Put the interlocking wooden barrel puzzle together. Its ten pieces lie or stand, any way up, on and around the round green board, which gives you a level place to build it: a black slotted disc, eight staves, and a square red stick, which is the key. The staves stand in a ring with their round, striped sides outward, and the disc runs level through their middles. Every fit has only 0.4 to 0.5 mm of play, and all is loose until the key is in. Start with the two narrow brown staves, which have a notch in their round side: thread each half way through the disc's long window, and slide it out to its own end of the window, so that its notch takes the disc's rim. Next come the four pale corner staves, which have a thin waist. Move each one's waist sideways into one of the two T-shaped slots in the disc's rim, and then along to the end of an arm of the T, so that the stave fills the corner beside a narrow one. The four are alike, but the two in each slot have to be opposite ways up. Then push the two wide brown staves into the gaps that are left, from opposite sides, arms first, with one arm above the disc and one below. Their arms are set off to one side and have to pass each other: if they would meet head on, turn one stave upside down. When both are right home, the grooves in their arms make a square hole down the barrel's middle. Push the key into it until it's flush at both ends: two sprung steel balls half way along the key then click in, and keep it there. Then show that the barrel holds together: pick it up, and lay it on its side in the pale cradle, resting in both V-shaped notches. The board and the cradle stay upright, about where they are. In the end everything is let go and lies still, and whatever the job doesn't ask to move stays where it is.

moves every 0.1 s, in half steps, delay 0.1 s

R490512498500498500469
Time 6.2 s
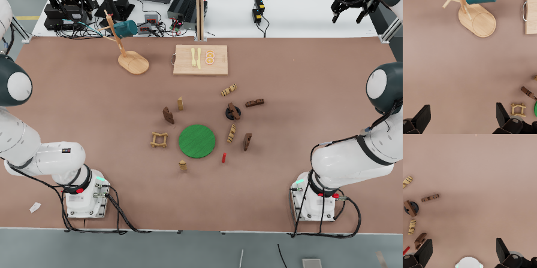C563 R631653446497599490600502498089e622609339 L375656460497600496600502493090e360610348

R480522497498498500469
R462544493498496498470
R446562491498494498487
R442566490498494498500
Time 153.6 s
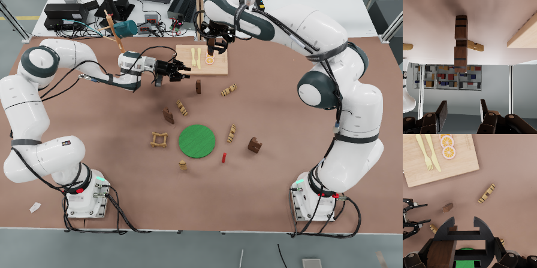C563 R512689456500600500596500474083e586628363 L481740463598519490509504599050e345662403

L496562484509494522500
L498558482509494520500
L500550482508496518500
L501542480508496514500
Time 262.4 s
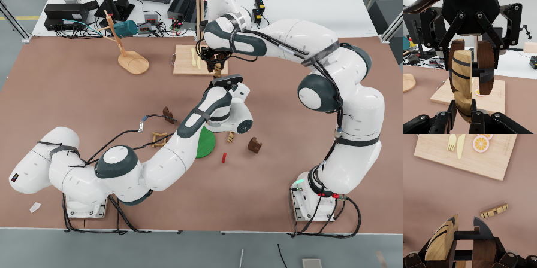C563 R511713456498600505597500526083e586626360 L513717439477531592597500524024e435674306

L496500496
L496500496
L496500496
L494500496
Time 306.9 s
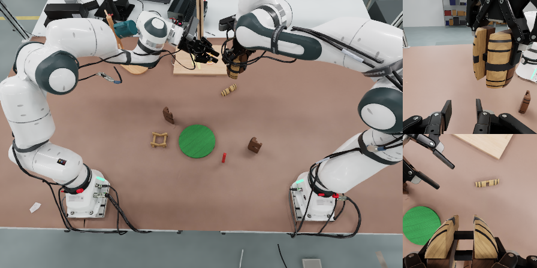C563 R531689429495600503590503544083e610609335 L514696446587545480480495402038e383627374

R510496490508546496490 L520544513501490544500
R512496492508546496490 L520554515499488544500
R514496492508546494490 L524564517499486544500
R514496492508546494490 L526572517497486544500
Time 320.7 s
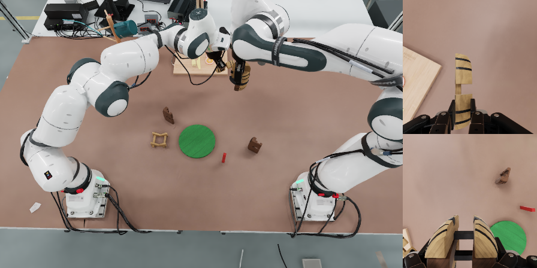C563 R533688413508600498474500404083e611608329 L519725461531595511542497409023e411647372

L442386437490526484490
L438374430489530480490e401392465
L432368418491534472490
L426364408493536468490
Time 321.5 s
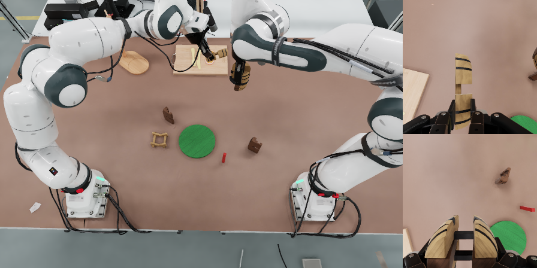C563 R533688413508600498474500404083e612608329 L507695448550587497517487402023e390624364

L462450409503528454490
L464458415503524452490
L468466417505522452490
L474474425505518450490
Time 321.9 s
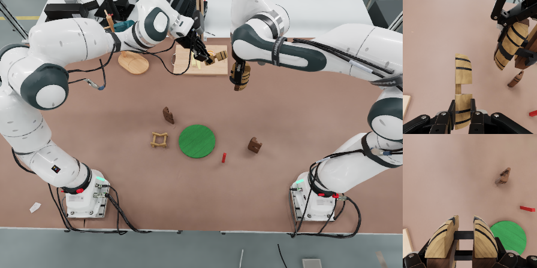C563 R533688413508600498474500404083e612608329 L504690436569571487498483401023e382617358

L480480430505516450490
L486484438505512448490
L490484442503510448490
L495482444503510446490
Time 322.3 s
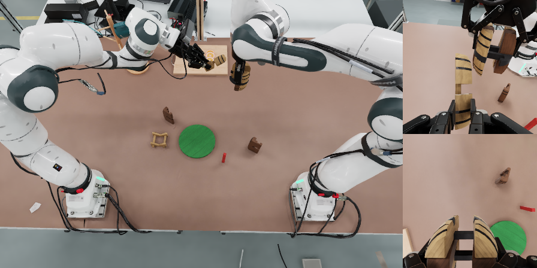C563 R533688413508600498474500404083e612608329 L504691429584551482488486402023e378615355

L495478448501510444490
L497476454501510444490
L499478460500508442490
L505480466500506440490
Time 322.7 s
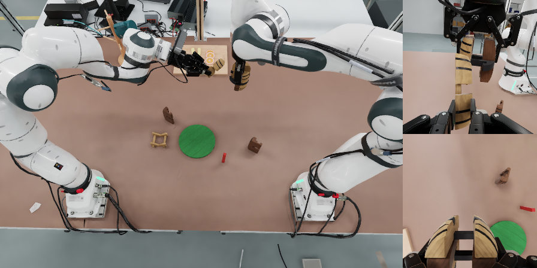C563 R533688413508600498474500404083e612608329 L505691422593528477479488403023e377615357

L509484472500504440490
L511486478498502440490
L514486482498500440490
L514484486498498438490
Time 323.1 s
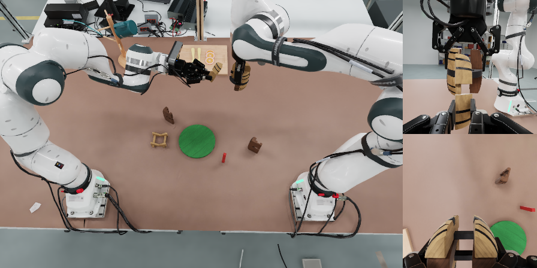C563 R533688413508600498474500404083e612608329 L506692417596505473474492404023e379618362

L514484486498496438490
L520482489499496446490
L524480493499494456490
L522472501501494468490
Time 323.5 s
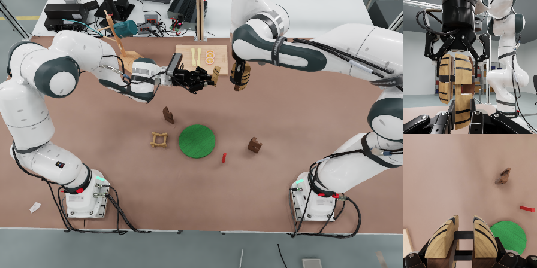C563 R533688413508600498474500404083e612608329 L509695413594478472471496405023e383625372

L522464507503494478490
L522460509504494484490
L520460509504492486490
L520462505504492488490
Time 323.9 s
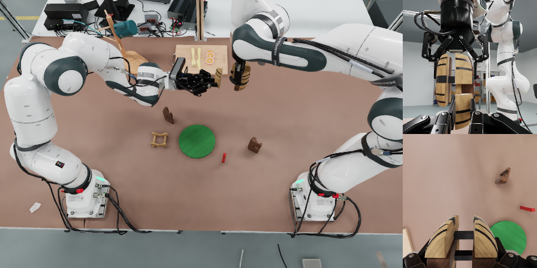C563 R533688413508600498474500404083e612608329 L513695412592473472470497405023e385629375

L518468504504492490490
L520474503504492492490
L522476505504492492490
L520478505504492492490
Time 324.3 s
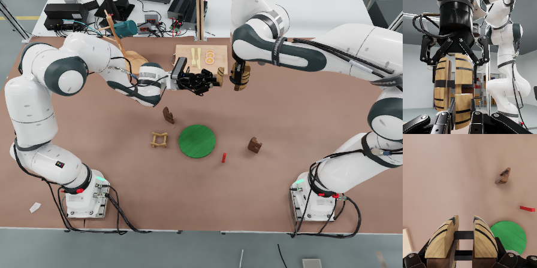C563 R533688413508600498474500404083e612608329 L514693412592471472470497405023e385629375

L516478508506492494490
L512480510506492494490
L510480510506492494490
L508480510504492494490
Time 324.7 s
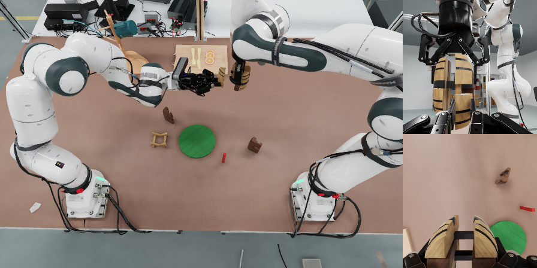C563 R533688413508600498474500404083e612608329 L515693411591471472470497405023e386629375

L508480510504492494490
L508482506504494496490
L506486504
L502492502
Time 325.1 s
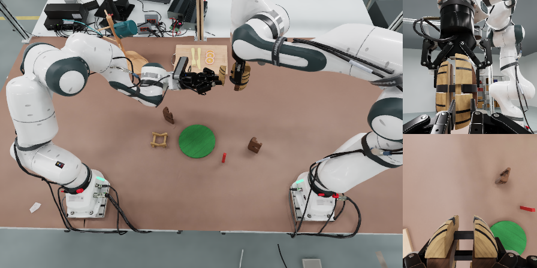C563 R533688413508600498474500404083e612608329 L516691412591469474472499404023e386629375

L500496500
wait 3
L498498498
L498498498
L498498498
L498498498
L496498498
L496500498
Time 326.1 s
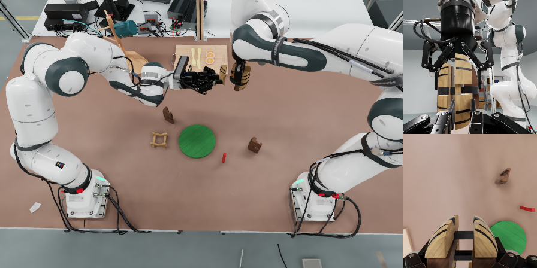C563 R533688413508600498474500404083e612608329 L517691413592469474473500404023e386629375

L496500498
L496502498
L496502498
hold
hold
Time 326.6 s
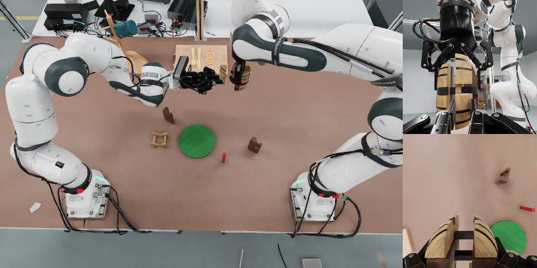C563 R533688413508600498474500404083e612608329 L517691412592469474473500404023e386629375

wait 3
L502500502
L504500500500502502490
L510502500500504504490
L516502500500506506490
L518502498500508506490
L520502497500508506490
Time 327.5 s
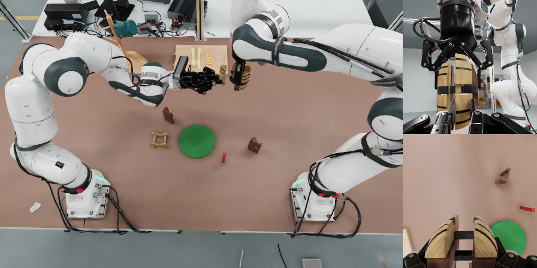C563 R533688413508600498474500404083e612608329 L517691413592471475473500404023e386629375

L516502498500508504490
L512504498500508504490
L510506498500508502490
L508506498502508502490
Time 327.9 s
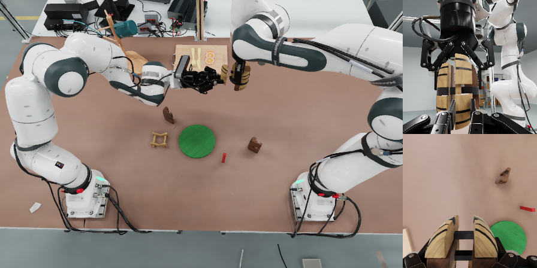C563 R533688413508600498474500404083e612608329 L518690413592471474473499404023e386629374

L508506498502506502490
L508506500502506502490
L508508500
L506508500
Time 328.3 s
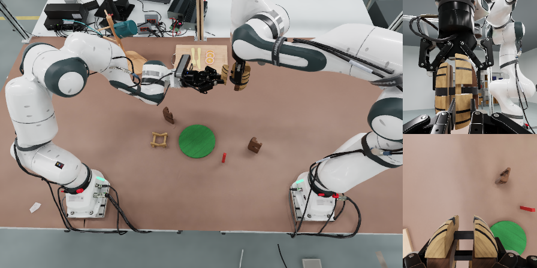C563 R533688413508600498474500404083e612608329 L518690412592472472471500404023e387629374

L504508502
L502506502
hold
hold
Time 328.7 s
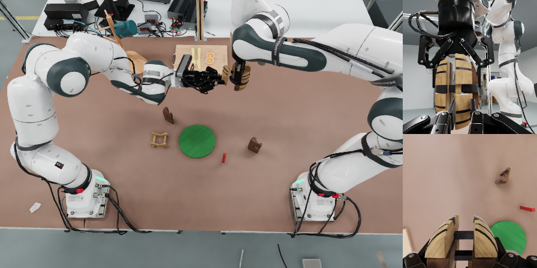C563 R533688413508600498474500404083e612608329 L519692412592473471470500405023e387630375

L498496498
L498496498
L498496498
L498496498
L498496498
L498496498
L498496498
L498496498
L498496496
L500496496
L500496496
L502496496
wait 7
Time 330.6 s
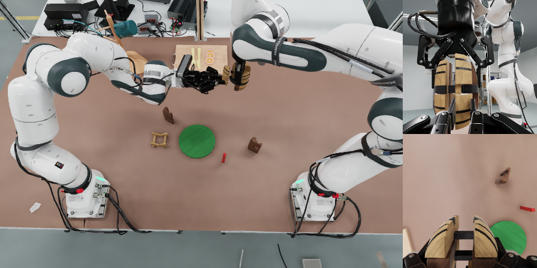C563 R533688413508600498474500404083e612608329 L520691412591472471470500405023e387630375

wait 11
L502502500
hold
L506502500
L508502500
L512502500
L514502500
L514504502
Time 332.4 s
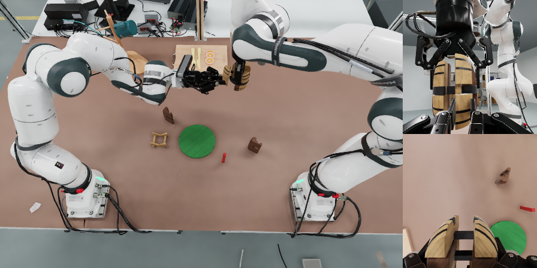C563 R533688413508600498474500404083e612608329 L520691411591472470469500405023e387630375

L514504502
L512502504
L512502506
L512502506
L512502506
L510502506
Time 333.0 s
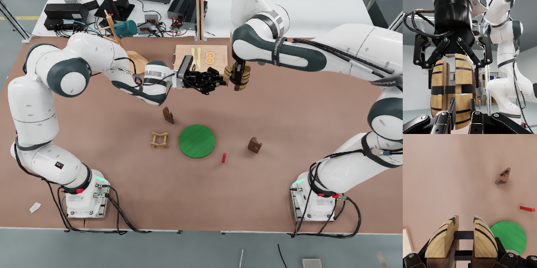C563 R533688413508600498474500404083e612608329 L521691411592473471470500405023e388630375

L508500506
L506500506
L506500506
L504500506
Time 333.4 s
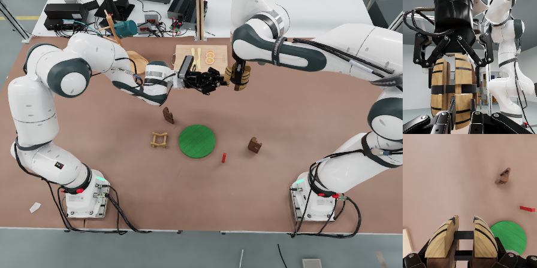C563 R533688413508600498474500404083e612608329 L522691411592473471470500405023e388630375

L502500506
L502500504
hold
hold
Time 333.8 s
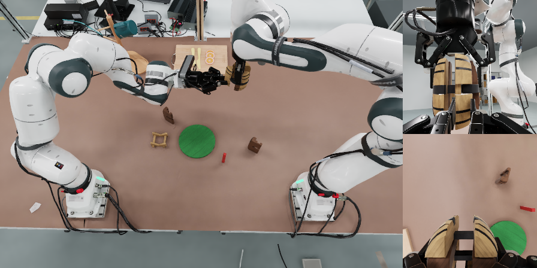C563 R533688413508600498474500404083e612608329 L522691412592472471470500405023e388631375

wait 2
L496500498
L496500498
L496500498
L496500498
L500500496
L502500496
L508500494
L514500494
L518500494498502502490
L522500495
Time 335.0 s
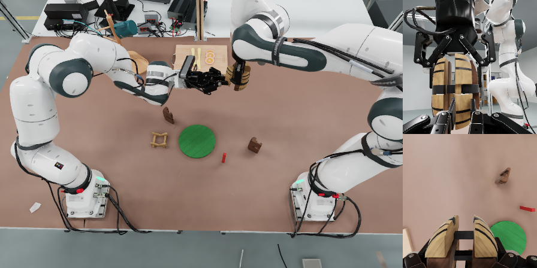C563 R533688413508600498474500404083e612608329 L523691411592472471470500405023e389631375

L524500497
L526500497
L528500497
L528500497
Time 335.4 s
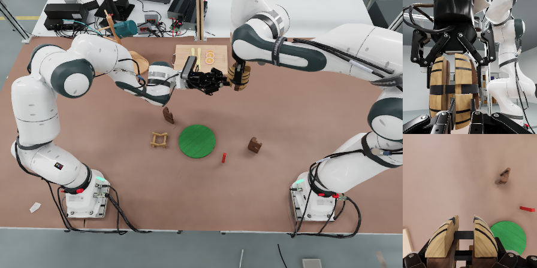C563 R533688413508600498474500404083e612608329 L525691410591472471469500405023e390632376

L522500499
L516500500
L512500500
L508500500
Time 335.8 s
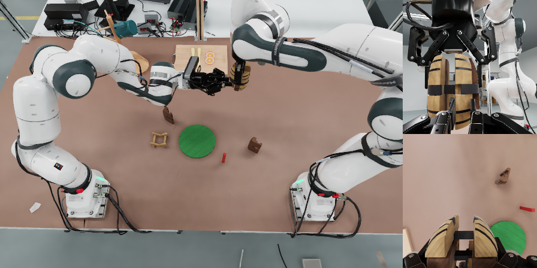C563 R533688413508600498474500403083e612608329 L527691410591472470469500405023e391632376

L506500496
L504500490e508494488
L502500486e506492486
L499500480
L495498480
L491498478
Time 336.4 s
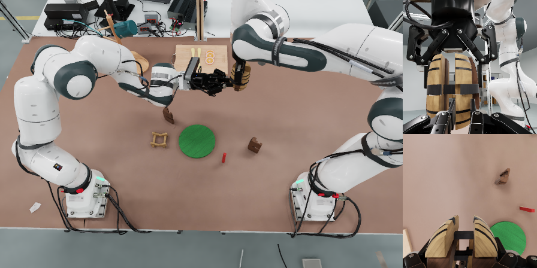C563 R533688413509600498474500403083e612608329 L528692409591472471470500405023e392632375

L491498478
L491498478
L491498478
L491498478
L491498480
L494498486
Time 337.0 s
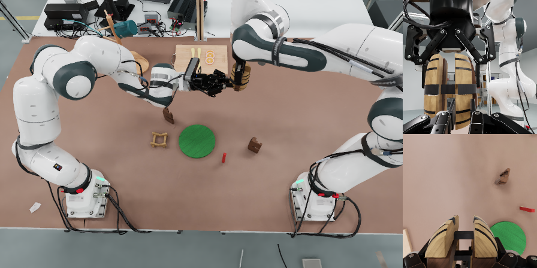C563 R533688413509600498474500403083e611608329 L527692407592472471469499405023e391631374

L496498494
L498498496
R504500504
R504500504 L502498496
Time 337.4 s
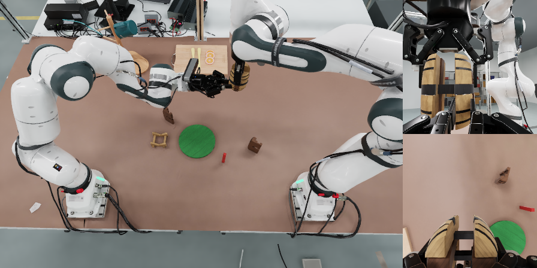C563 R533688413508600498474500403083e611608329 L526691407592473471470499405023e391630373

R504500504 L502498496
R504500504 L502498496
R504500504 L502498496
R504500504 L502498496
R504500504 L502498496
R504500504 L502498496
R504500504 L502498496
R504500502 L502498496
R504500502 L502498496
R504500502 L502498496
R504500502 L500498496
R504500502 L500498498
R504500502
R504500502 L500498498500500500515
R504500502 L500498498500500500515
R504500502 L500498498500500500515
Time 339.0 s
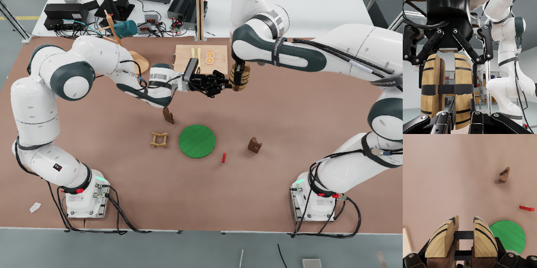C563 R533688413508600498474500404083e612608329 L526691407592473471470499405029e391630373

L498500500500500500508
L492502508
L488504508
L480506511
L470510515
L456514519
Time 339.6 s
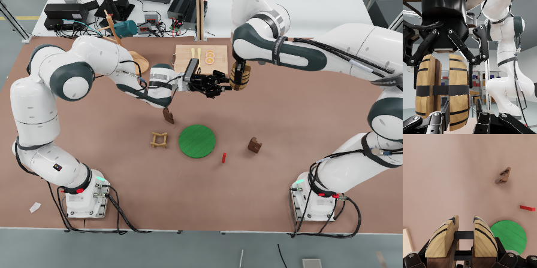C563 R533688413508600498473500404083e612608329 L527691406592473471470499405038e391630373

L443518523
L425524530
L415528534
L405530536504502506500
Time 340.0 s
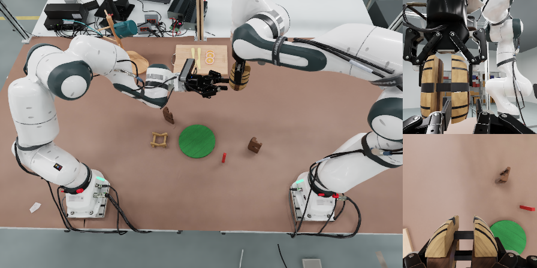C563 R533688413508600498473500404083e612608329 L521692407592473471469498405038e389629373

L403528539508504510500
L397526537512506518500e466474485
L395522535513508526500e463468475
L409518528511508526500
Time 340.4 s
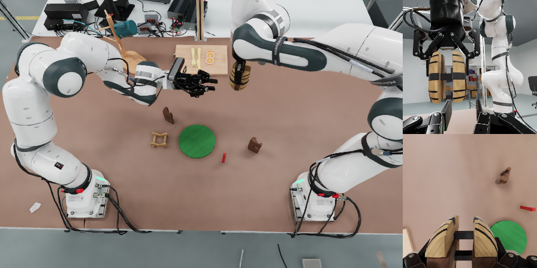C563 R533688413508600498473500404083e612608329 L508697411592480467467501406038e385626372

L411518526509508526500
L411524524509508526500
L409534526509506526500
L405542532509506526512
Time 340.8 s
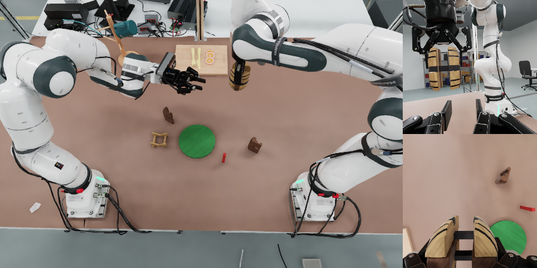C563 R533688413508600498474500403083e612608329 L495699412592493461461503408038e380622368

L403546535509504524512
L407544534507504524512
L409548534507504522500
L409550532507504522500
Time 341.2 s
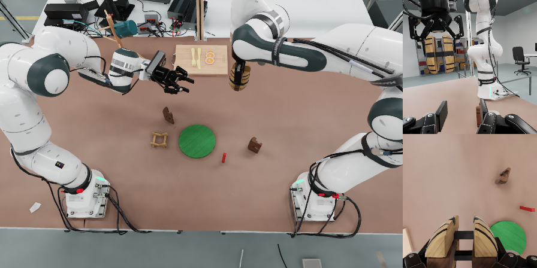C563 R533688413508600498474500403083e612608329 L482705414590505457457504410050e376620367

L411550532507504522500
L411554530505504520500
L411558530507504520500
L411560530507504520500
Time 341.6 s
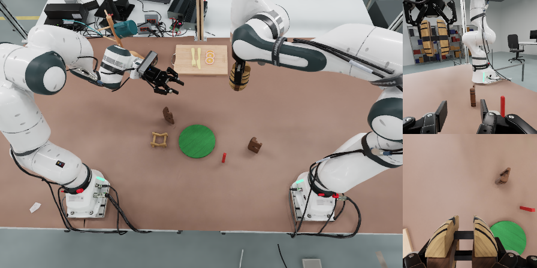C563 R533688413508600498474500403083e612608329 L469712417588517455454504412050e373620367

L413566530507506520500
L415572530509506520500
L419576532509506520500
L423586532508504518500
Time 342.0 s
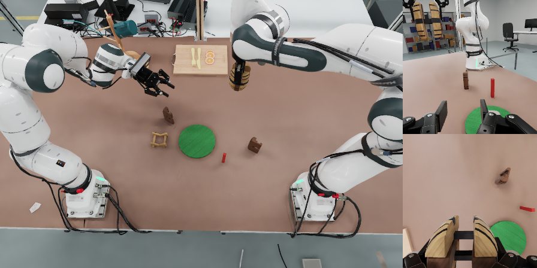C563 R533688413508600498474500403083e612608329 L457720418584526452450502414050e371620368

L427596534510504518500
L431600534510506518500
L435606532510506518500
L439610534510506518500
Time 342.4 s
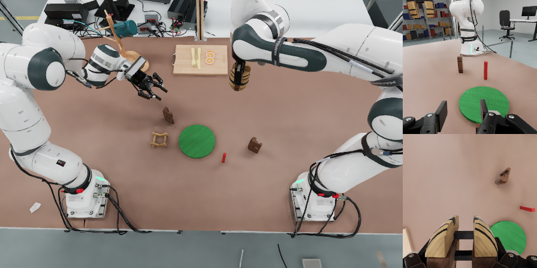C563 R533688413508600498474500403083e612608329 L449729419580534451448501415050e371621370

L443610535510508516500
L451604535508508516500e502542558
L459596535508506514500e499542556
L467584535506506512500
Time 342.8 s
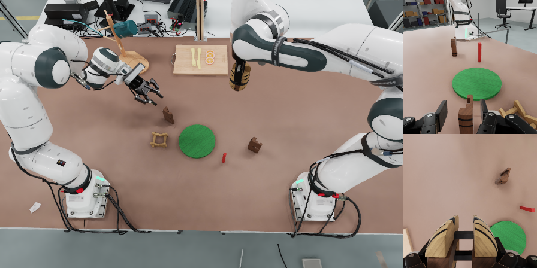C563 R533688413508600498474500403083e612608329 L442741420576542450445500416050e372624374

L473572533506504508500
L477564531506504506500
L479556531506504506500
L481550529506504506500
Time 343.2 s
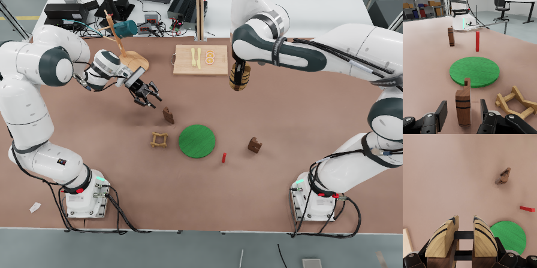C563 R533688413508600498474500403083e612608329 L439748421573546450444499417050e372626377

L481546529504504504500
L483546528504504504500
L483548526504504504500
L481550527504502506500
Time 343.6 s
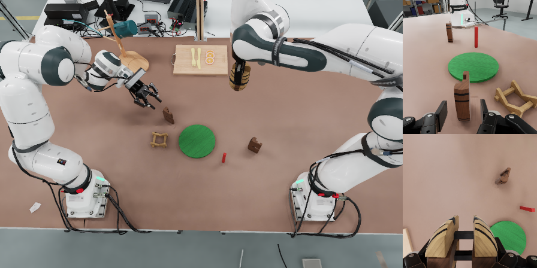C563 R533688413508600498474500403083e612608329 L438751421572548450443499418050e372627379

L483544526504502504500
L485536526e489524528
L487532524e489522528
L487528526
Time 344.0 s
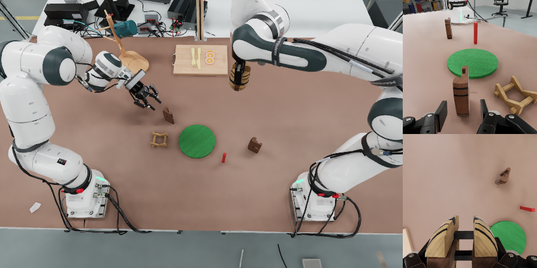C563 R533688413508600498474500403083e612608329 L438753421571549450443499418050e372628380

L487526526
L487526524
L491524522
L494518514
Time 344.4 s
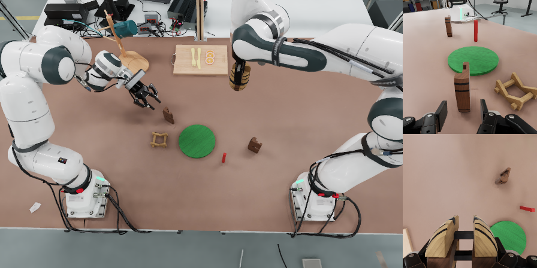C563 R533688413508600498474500404083e612608329 L437755423571550450443500418050e371629381

L498512508
L502504502
hold
L500494496
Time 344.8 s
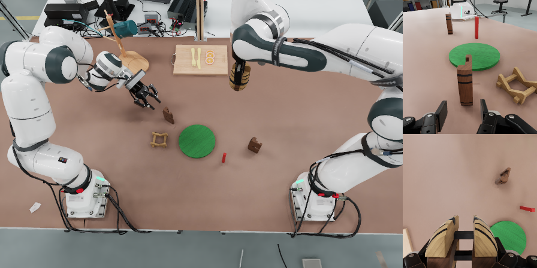C563 R533688413508600498474500404083e612608329 L436758425571550450442500418050e371631384

L498494496
L498494496
L498494496
L498494496
L498494496
L498494496
L498494496
L498496496
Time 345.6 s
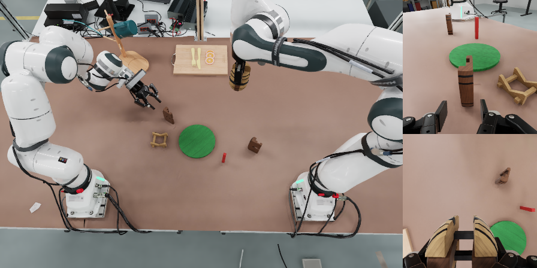C563 R533688413508600498474500404083e612608329 L437757425571550450442500418050e371631383

L498498494
L498500496
hold
hold
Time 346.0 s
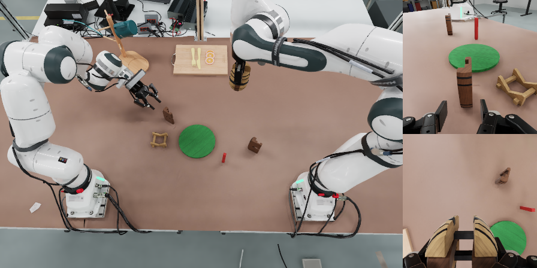C563 R533688413508600498474500404083e612608329 L436757424571550450442500418050e371631383

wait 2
L502504500
L506504498
L514510492
L522514487
L530518481
L537520479
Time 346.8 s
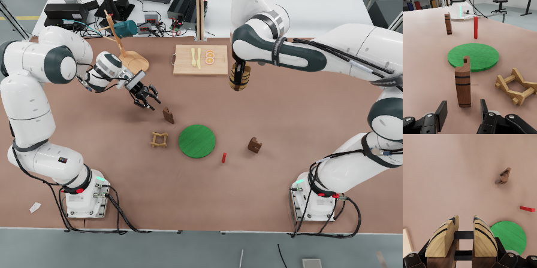C563 R533688413508600498474500404083e612608329 L437758423570550449442499419050e372631383

L542520481
L542520485
L538516491e502510510
L536516495500494496500e498510512
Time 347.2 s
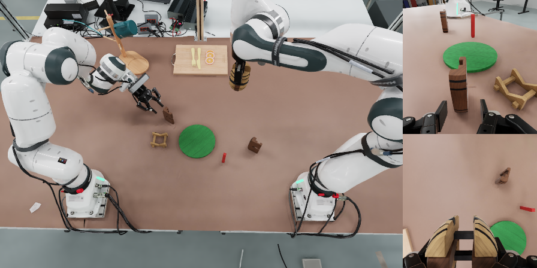C563 R533688413508600498474500404083e612608329 L440760419568552448440499420050e373631382

L534514497500494496500
L530514499498494494500
L526510501498494494500
L526510503496492494500
